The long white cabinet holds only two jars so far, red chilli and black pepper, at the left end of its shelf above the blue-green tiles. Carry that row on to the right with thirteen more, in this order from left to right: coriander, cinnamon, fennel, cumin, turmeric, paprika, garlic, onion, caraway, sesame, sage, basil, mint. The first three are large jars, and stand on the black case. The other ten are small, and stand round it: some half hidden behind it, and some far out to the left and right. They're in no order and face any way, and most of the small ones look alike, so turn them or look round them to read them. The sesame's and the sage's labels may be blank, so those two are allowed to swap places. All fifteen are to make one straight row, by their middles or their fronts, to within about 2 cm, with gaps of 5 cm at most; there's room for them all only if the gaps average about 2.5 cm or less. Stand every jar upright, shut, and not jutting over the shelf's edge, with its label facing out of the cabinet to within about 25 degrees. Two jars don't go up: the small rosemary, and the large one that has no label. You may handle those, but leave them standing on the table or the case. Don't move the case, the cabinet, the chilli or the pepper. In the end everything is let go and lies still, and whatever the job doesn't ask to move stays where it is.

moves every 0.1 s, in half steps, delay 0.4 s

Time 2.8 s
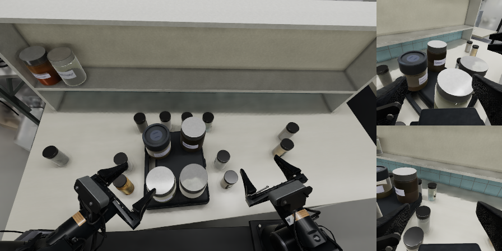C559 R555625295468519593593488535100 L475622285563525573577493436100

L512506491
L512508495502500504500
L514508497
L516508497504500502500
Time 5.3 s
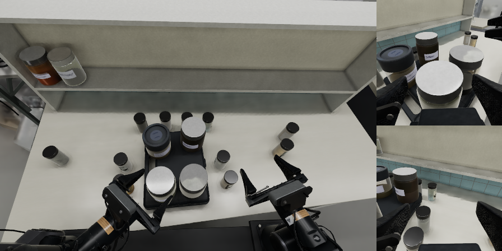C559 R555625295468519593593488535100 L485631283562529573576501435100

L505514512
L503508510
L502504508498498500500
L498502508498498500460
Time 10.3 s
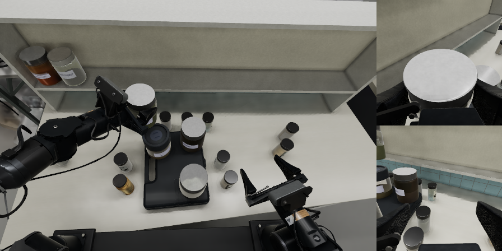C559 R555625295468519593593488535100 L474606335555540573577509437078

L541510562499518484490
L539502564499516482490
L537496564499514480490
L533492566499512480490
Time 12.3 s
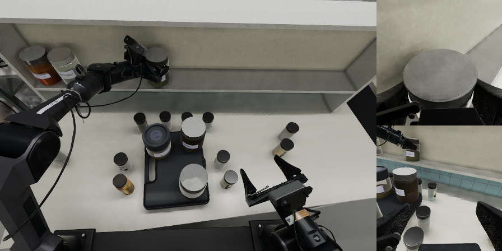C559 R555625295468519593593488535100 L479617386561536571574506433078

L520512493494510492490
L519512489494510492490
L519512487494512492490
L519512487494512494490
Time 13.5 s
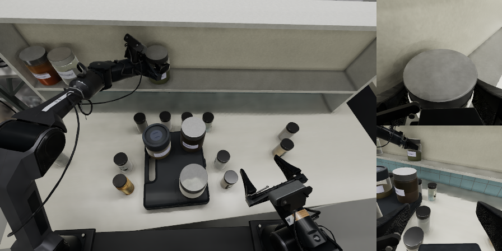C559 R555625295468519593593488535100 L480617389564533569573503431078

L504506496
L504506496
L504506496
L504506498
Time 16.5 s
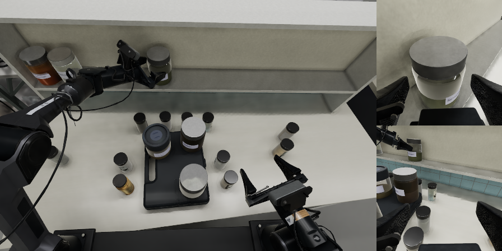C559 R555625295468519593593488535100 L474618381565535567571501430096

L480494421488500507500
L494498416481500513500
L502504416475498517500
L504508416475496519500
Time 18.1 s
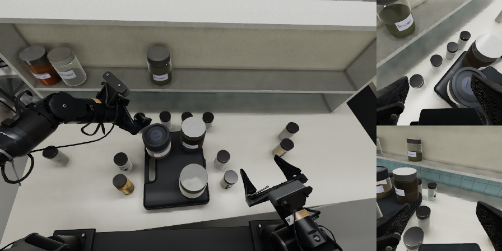C559 R555625295468519593593488535100 L468618331547573550573499432096

L508518458490494509500
L510520466492494508500
L509518472494494506500
L509520486496496504500
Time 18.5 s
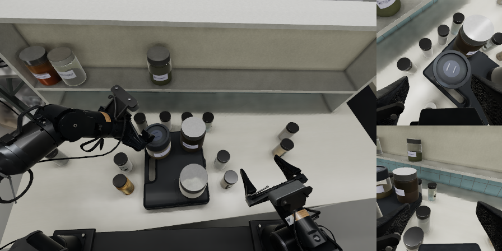C559 R555625295468519593593488535100 L470621318538582543575499434096

L510520497
L510520501498498502500
L512522505
L514524507
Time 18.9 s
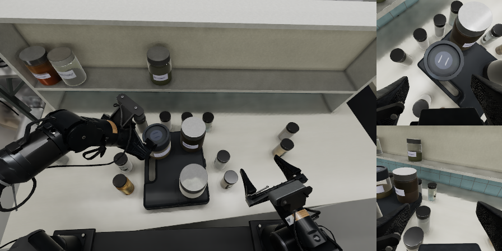C559 R555625295468519593593488535100 L472623313533585540577500436096

L514522507
L514522507500498500500
L510516506
L508512504
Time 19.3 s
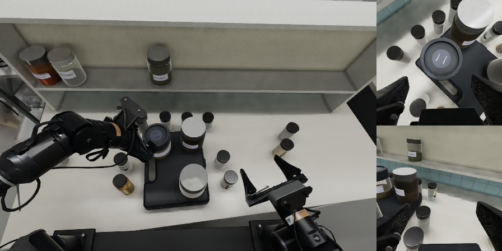C559 R555625295468519593593488535100 L473625313532586539577500437096

L506508504
L506506504
L506506504
L506506504
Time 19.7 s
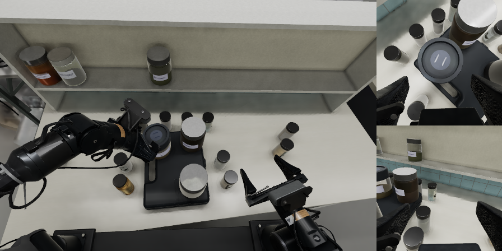C559 R555625295468519593593488535100 L474627313531587539578501437096

L504506502
L502506500
hold
hold
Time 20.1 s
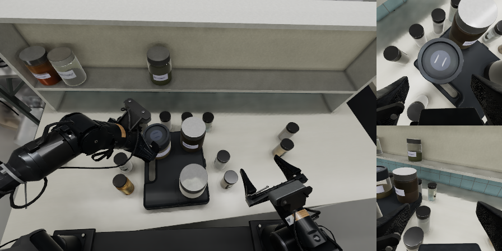C559 R555625295468519593593488535100 L474628314531587539578501437096

hold
hold
L511520513
L523538523
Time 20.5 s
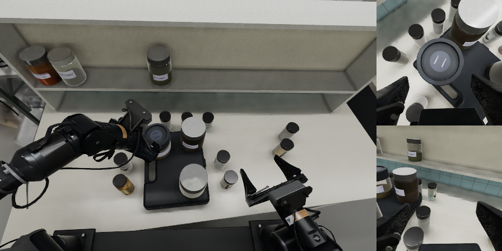C559 R555625295468519593593488535100 L474628314531586539578500437096

L528552531
L530556534
L525546527
L519536523
L513524515
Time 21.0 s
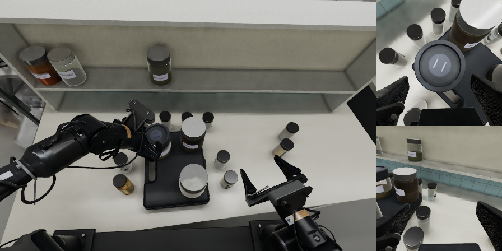C559 R555625295468519593593488535100 L477632316531587539578500437096

L509518512
L508512508
L506508506
L504502504502500500460
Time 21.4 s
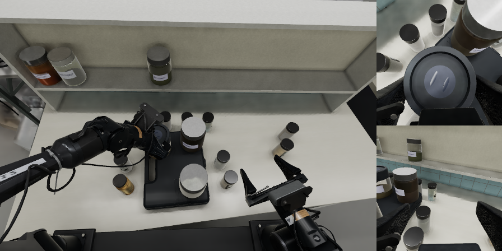C559 R555625295468519593593488535100 L480640320531587539578501437096

L502500502502500500460
L502498500500500500460
L502498500500500500460
L502498500500500498460
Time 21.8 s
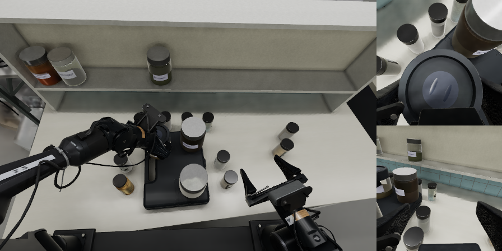C559 R555625295468519593593488535100 L481643321531587539578501437096

L502482502
L502466502502502498490
L502442502
L502418504
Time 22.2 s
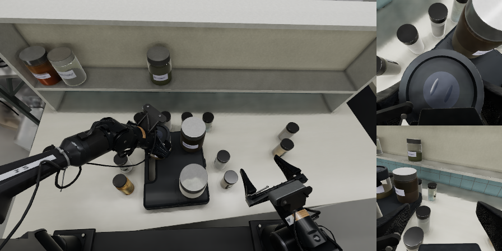C559 R555625295468519593593488535100 L481643321531587539578501437086

L504422506506500496490
L503436510508500494490
L503454510508500494490
L504464506508500494490
L504464508508500494490
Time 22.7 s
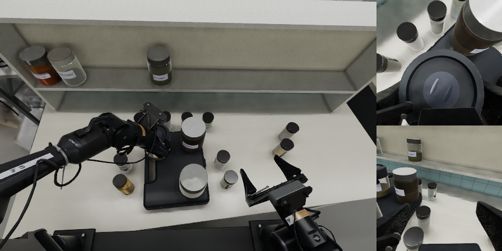C559 R555625295468519593593488535100 L481641320529589536578500437086

L504464508508500494490
L504470508506500494490
L502480506504500496490
L500490504
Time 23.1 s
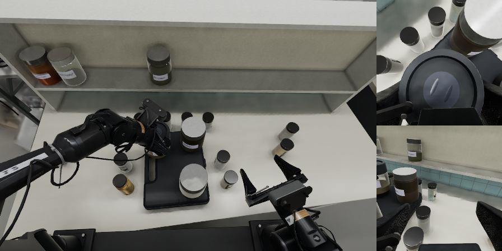C559 R555625295468519593593488535100 L481637320529588536578501437086

hold
hold
hold
L481504511498504504490
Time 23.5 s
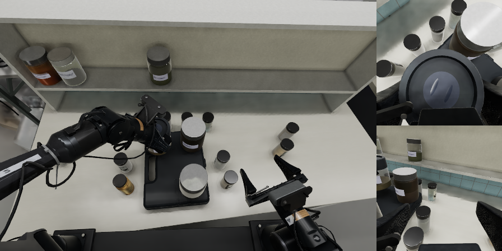C559 R555625295468519593593488535100 L482633321531587539577501437086

L463510520496508506490
L442516529494514510490
L434524533489518511490
L428528530487522511490
L425530526488524509490
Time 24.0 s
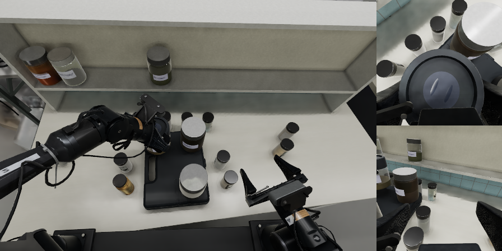C559 R555625295468519593593488535100 L480633322531587539577501436086

L423528518486526507490
L423526512486528503490
L425530510486530501490
L429534512488532497490
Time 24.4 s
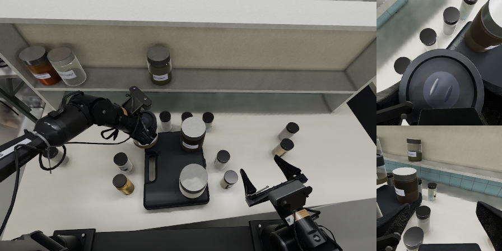C559 R555625295468519593593488535100 L469634328530590533571503429086

L437544521490532495490
L445552527492532494490
L448548533497528490490
L448542535501526488490
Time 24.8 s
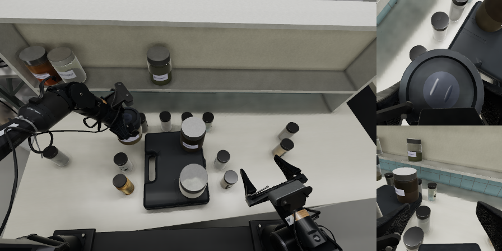C559 R555625295468519593593488535100 L455636332532591524560501420086

L450532532505522486490
L453526528505520486490
L471538515503516488490
L486550505499512490490
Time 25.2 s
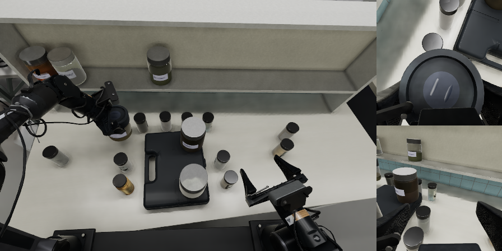C559 R555625295468519593593488535100 L444642339538591519546500411086

L498552498497508490490
L506550492494504492490
L508548490492500494490
L508544490492498494490
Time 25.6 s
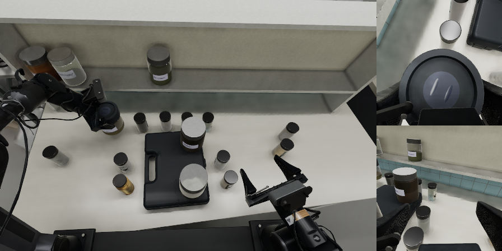C559 R555625295468519593593488535100 L435646345543588521538504408086

L509540488492498494490
L509536488492500494490
L509534486492500496490
L509534486492500496490
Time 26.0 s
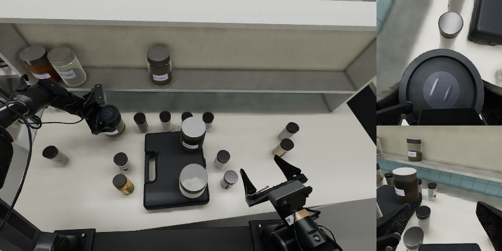C559 R555625295468519593593488535100 L434651345546587520535504406086

L509536486492498496490
L511530487490498494490
L511524487490500494490
L511518485490500494490
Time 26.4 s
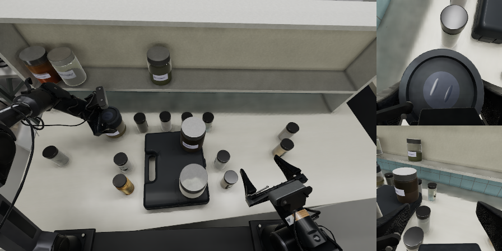C559 R555625295468519593593488535100 L434655346545587521535505406086

L511516485492500494490
L511514487492500494490
L511514487492500494490
L509514486492500496490
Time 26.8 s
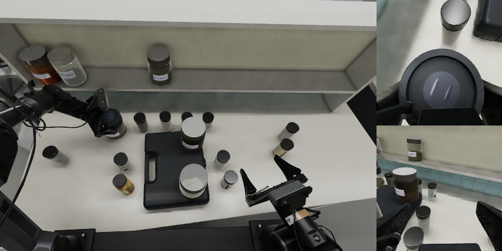C559 R555625295468519593593488535100 L434657346545587521536504407086

L507510486494500498490
L505510486494502498490
L505510488494502498490
L503510490
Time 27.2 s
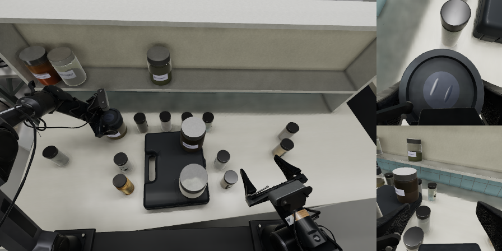C559 R555625295468519593593488535100 L435657346546586521536503407086

L503508490
L500508492
L500508494
L500506494
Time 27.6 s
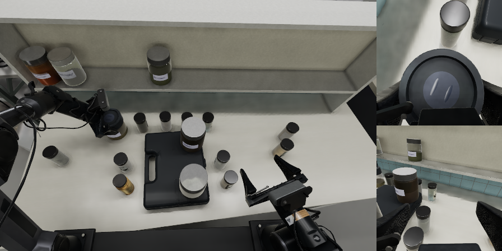C559 R555625295468519593593488535100 L435657346547586521537502407086

L500506496
L500506496
L500506496
L498506498
L498504498
L500504498
L500504498
L500504498500500502515
L498504498500500502515
L498504498500500500513
L497490510
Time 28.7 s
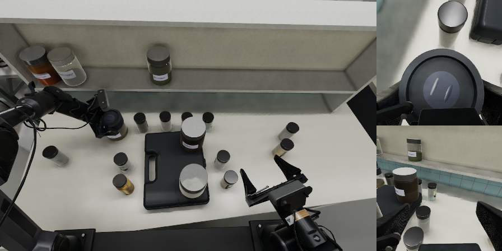C559 R555625295468519593593488535100 L435657345548586520536501407086

L497486512
L499488512
L486466505
L472446501
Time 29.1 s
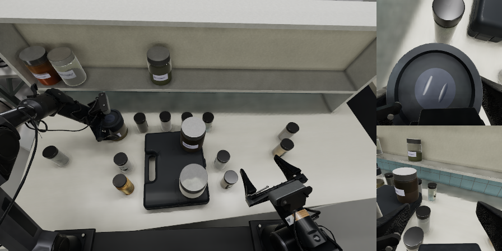C559 R555625295468519593593488535100 L435660343548586517536498407099

L453418488
L437400481
L433402485506494504500
L434412495508488508500
L452434502512480509500
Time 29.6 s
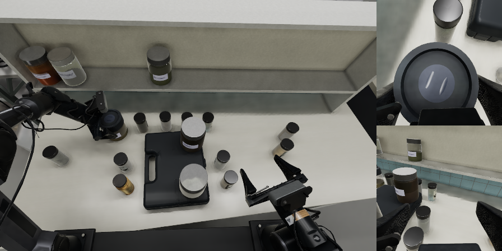C559 R555625295468519593593488535100 L433656343548586517535499406099

L464448506514474509500
L486466501516462507500
L500482498516454505500
L510490495518448503500
